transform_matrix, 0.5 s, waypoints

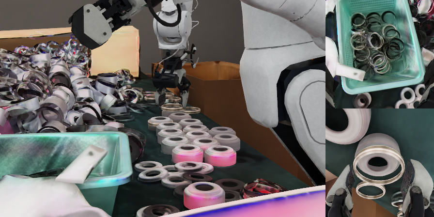R 195 -240 41, 0 0 -100, 87 -50 0, 69. L 461 357 282, 80 -20 -57, -23 -97 2, 120. Camera 472 1114 317, -18 -96 -20, -98 18 0
right matrix: 0.501 0.866 0.001 0.195 0.866 -0.501 0.000 -0.240 0.001 0.001 -1.000 0.041; gripper: 0.069
left matrix: 0.563 -0.226 0.795 0.461 -0.115 -0.974 -0.195 0.357 0.819 0.018 -0.574 0.282; gripper: 0.120

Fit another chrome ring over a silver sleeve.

right matrix: 0.501 0.865 0.000 0.194 0.865 -0.501 0.004 -0.238 0.004 -0.002 -1.000 0.029; gripper: 0.055
